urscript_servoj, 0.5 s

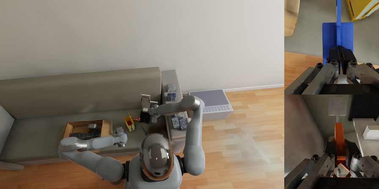R joints 41 75 -110 93 -11 -12 -46, 557 -111 202, 44 -12 -89, 26 97 0, 14. L joints -16 -29 89 -128 -125 -2 -65, 341 226 174, 34 6 -94, 15 -99 -1, 6. Camera -102 50 1534, 56 -3 -83, -9 -100 -3
servoj([0.7226, 1.3032, -1.9242, 1.6173, -0.2004, -0.2163, -0.7960]) # right
rq_move(219) # right
servoj([-0.2798, -0.5143, 1.5481, -2.2264, -2.1759, -0.0420, -1.1369]) # left
rq_move(240) # left

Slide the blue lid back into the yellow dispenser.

servoj([0.7020, 1.3095, -1.9223, 1.5480, -0.2069, -0.1714, -0.7809]) # right
rq_move(255) # right
rq_move(255) # left
